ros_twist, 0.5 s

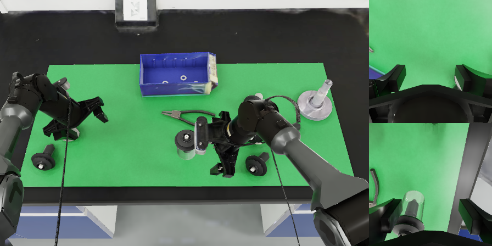R 339 -72 97, 4 33 -94, -100 0 -5, 81. L 416 263 101, 14 -25 -96, -39 88 -29, 81. Camera -2 -5 849, 50 1 -87, 0 -100 -1

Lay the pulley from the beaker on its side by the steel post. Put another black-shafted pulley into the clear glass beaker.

right_twist: {linear: {x: 0.027, y: 0.028, z: 0.033}, angular: {x: 0.27, y: 0.04, z: -0.15}}
right_gripper: {position: 0.082}
left_twist: {linear: {x: -0.005, y: 0.084, z: 0.006}, angular: {x: 0.26, y: -0.03, z: -0.30}}
left_gripper: {position: 0.082}
